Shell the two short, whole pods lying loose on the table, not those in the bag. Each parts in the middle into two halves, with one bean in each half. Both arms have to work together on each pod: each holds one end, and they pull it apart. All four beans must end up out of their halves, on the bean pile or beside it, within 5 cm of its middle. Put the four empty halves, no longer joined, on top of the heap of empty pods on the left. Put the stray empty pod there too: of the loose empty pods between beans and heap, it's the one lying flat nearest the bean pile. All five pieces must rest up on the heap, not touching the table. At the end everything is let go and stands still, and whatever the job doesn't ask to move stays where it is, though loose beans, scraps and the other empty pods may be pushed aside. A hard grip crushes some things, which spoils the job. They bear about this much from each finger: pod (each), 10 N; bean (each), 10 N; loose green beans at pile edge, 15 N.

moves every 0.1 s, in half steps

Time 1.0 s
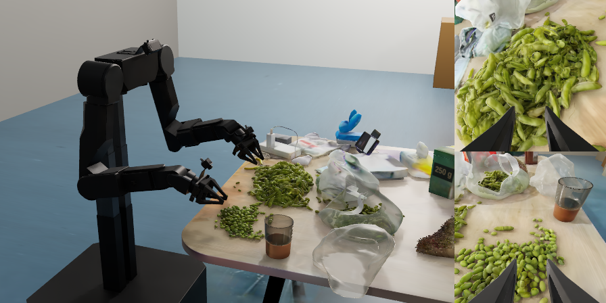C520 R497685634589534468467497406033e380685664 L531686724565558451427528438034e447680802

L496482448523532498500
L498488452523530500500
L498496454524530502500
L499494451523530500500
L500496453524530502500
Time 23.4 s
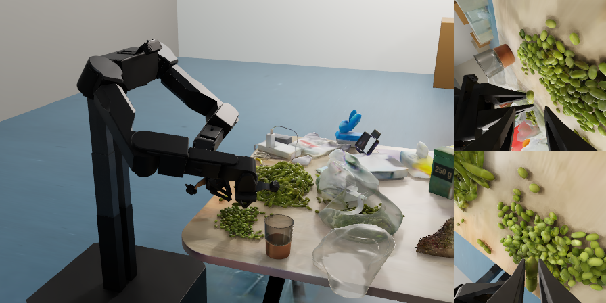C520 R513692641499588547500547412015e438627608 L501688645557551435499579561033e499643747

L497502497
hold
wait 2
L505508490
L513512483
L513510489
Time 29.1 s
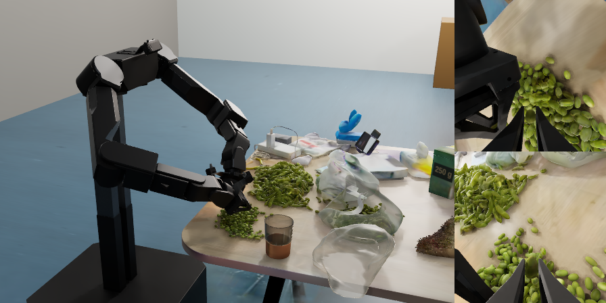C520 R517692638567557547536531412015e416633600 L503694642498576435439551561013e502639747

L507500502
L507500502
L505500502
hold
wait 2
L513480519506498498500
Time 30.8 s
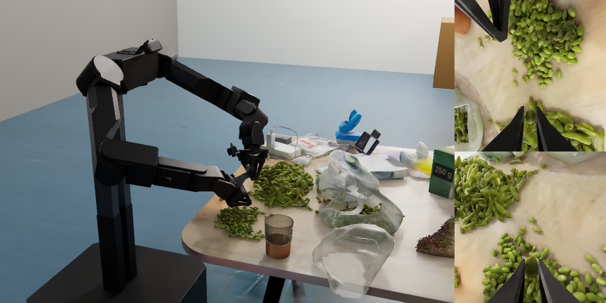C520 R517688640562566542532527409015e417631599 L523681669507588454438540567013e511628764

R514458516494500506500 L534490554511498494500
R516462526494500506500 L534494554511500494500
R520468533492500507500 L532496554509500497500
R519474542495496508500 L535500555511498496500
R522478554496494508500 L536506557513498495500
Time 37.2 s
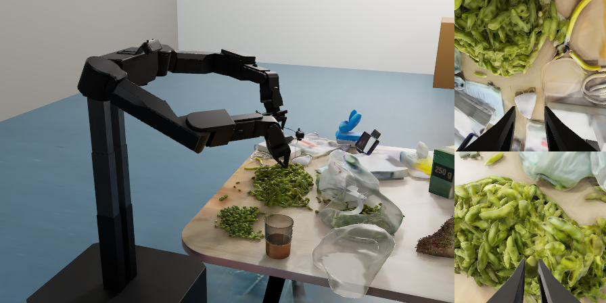C520 R554684705535592516521509403015e474626654 L551673764520597483435525572032e501599826

R513526508 L494496496
R509522512497502503500 L490498491
R505522509 L490500491
R505518507 L490500491
R504516505 L494500494
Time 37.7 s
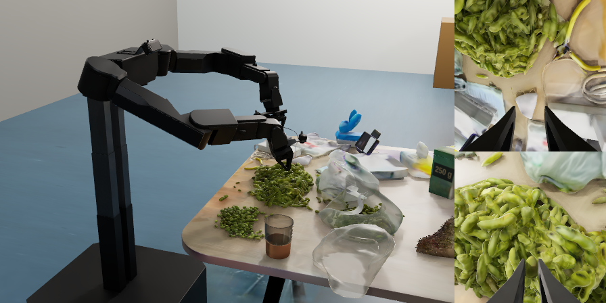C520 R556687708534593514520508402015e476626661 L550672763519597483436526573033e501598825

R504518505 L497500497
R503520508
R500516506
R498512501
R497510499
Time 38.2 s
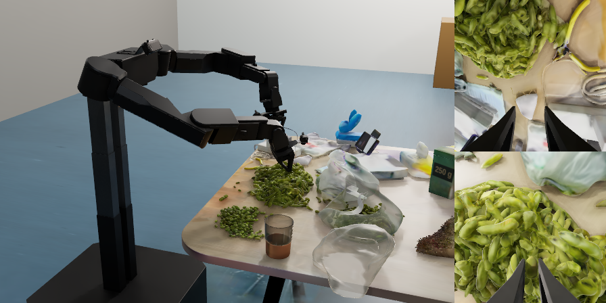C520 R557689709534593514520507402015e477626663 L550672763519597483437526573033e501598825

R497510499
R496508501
R496508501
R496508501
R496508501
R496506501
hold
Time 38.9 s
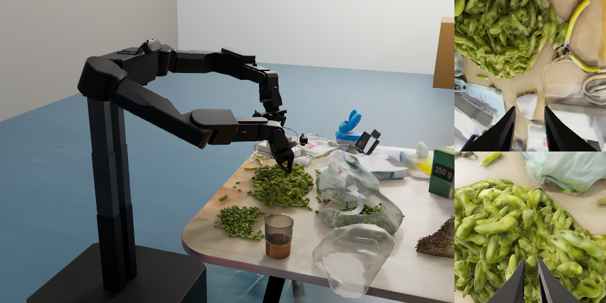C520 R557690709534593514520507402015e476627663 L550672763519597483437526573033e501598825

hold
hold
R500500500498500501512
R500500500498500501512
R501500502500500500508
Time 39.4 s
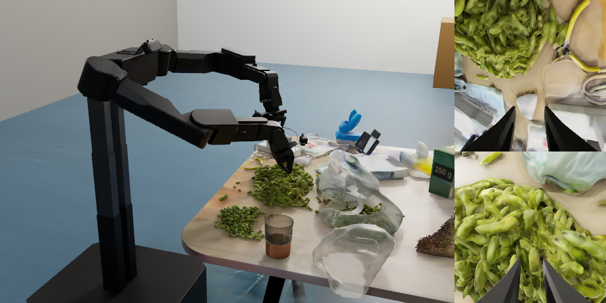C520 R557690709534593513520507402025e476627664 L550672763519597483437526573033e501598825

hold
hold
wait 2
R501492497
R502486499
R502464499500500500508
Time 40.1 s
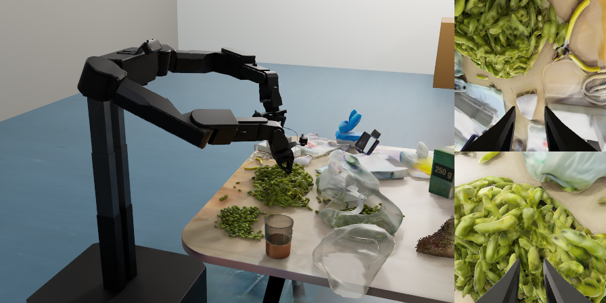C520 R556690709532594513519507402028e476626663 L550672763519597483437526573033e501598825

R502446499500500500508
R480442492497486499500
R455454476496478501500
R438476457492476503500
R434484458491474505500
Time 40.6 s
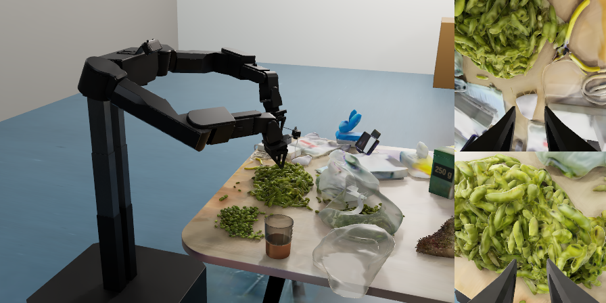C520 R546682706526596513531504405033e474624652 L550672763519597483437526573033e501598825

R429486475491472505500
R430486476493474505500
R430488472493472505500
R430492466491474505500
R430494466491474505500
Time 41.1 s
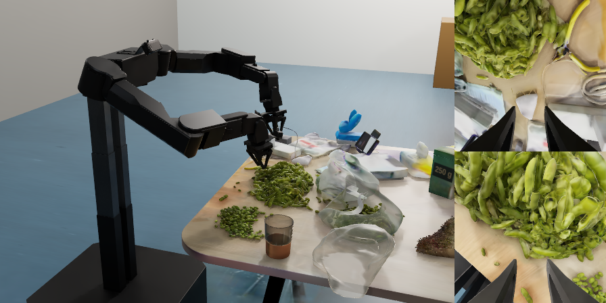C520 R529682700516598511552501415033e468623638 L550672763519597483437526573033e501598825

R429496468493474505500e480464445
R430498466491474505500e482456449
R432496459488474507500
R431504468492476507500
R427514469492474507500
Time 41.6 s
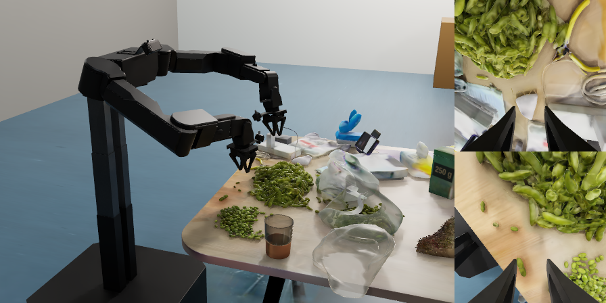C520 R512684694508599506570499429033e464618629 L550672763519597483437526573033e501598825

R426518467492474507500e483468466
R439530471493476509500e492468477
R457530471490478508500
R471530479493486505500
R474530480495490504500
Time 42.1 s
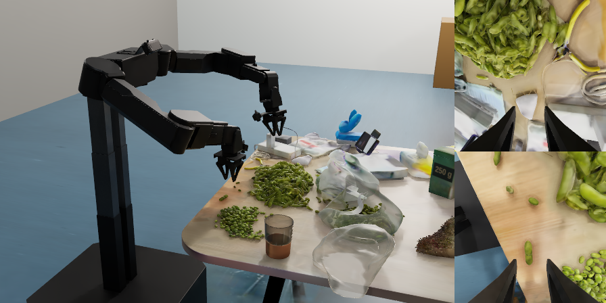C520 R501691690502600501582499443033e463615626 L550672763519597483437526573033e501598825

R480524480495492504500e501484497
R484526485e504486501
R495516485
R505508492
R505510490
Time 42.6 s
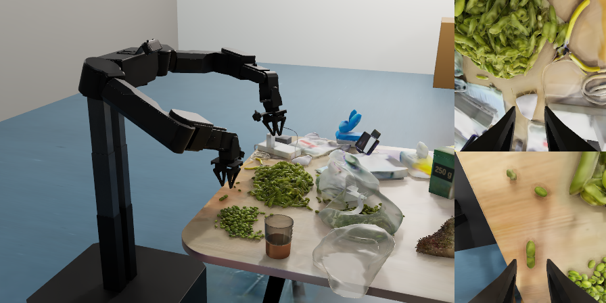C520 R499697688500600500584500446033e463615626 L550672763519597483437526573033e501598825

R500514494
R499514496
R497516499e504496505
R497512499e506494504
hold
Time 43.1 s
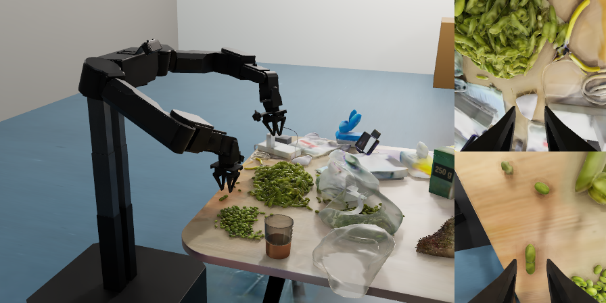C520 R498700687500600499584500446033e464615627 L550672763519597483437526573033e501598825

R504494501
R504494501
R504494501
R504494501
hold
hold
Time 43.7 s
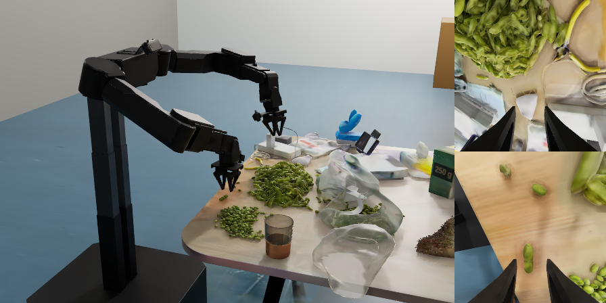C520 R499700687500600499584499446033e464615627 L550672763519597483437526573033e501598825

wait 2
R496512501
R495520504
R492524503
R492526503
R492526501
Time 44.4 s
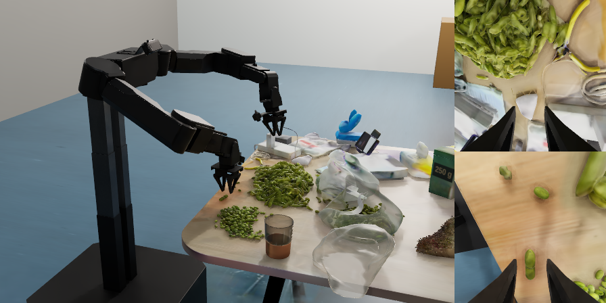C520 R499702688500600500584500445033e464616628 L550672763519597483437526573033e501598825

R494526500
R494522500
R493522498
R494520500
R494516500
